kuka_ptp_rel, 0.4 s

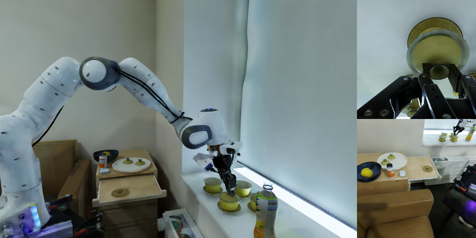R joints -39 42 -3 -95 3 153 -5, 563 -501 157, 20 -18 -96, 65 76 -1, 28. Camera -204 -847 558, 77 62 -13, 62 -78 -1

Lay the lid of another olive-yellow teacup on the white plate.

PTP_REL {A1 3.20, A2 -7.70, A3 0.17, A4 -7.76, A5 -1.20, A6 -0.07, A7 1.36}
GRIP(0.0)
